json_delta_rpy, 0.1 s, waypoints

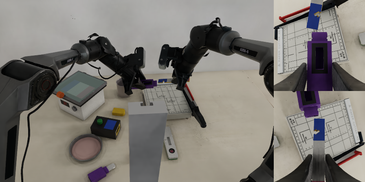R 378 -169 172, 41 16 -90, 88 -31 35, 15. L 406 -55 140, 19 -63 -76, -94 12 -33, 31. Camera -227 20 603, 78 -7 -62, -9 -100 0

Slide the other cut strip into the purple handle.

{"right": {"position": {"x": -2.8, "y": 6.8, "z": -3.7}, "rotation": {"roll": 0.1, "pitch": 1.3, "yaw": 0.5}, "grip": 0.00}, "left": {"position": {"x": 0.0, "y": -0.4, "z": 0.1}, "rotation": {"roll": 0.1, "pitch": -0.3, "yaw": 0.1}, "grip": 0.00}}
